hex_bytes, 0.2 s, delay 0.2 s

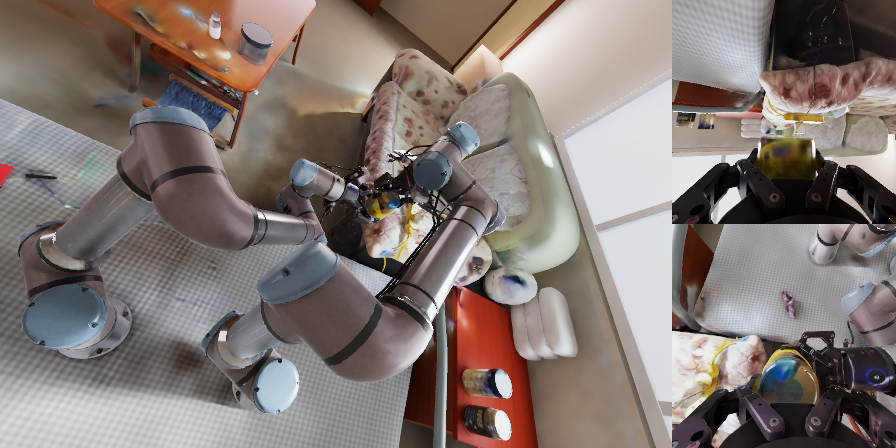R 468 573 455, 0 100 0, -99 0 11, 87. L 475 629 454, 98 21 -2, 3 0 100, 82. Camera 801, 40 79 46, 89 -45 0

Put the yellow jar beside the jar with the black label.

7FB7FB81B800800800000800800800800800800838
